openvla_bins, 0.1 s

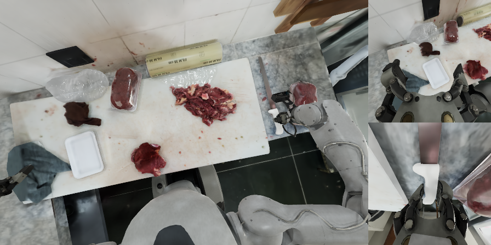R 481 -17 778, 0 7 100, 97 -25 2, 31. L -531 119 463, 10 -79 61, 99 14 1, 121. Camera 782, 0 -7 -100

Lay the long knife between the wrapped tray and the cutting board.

129 128 130 128 128 128 0 128 128 128 128 128 128 255
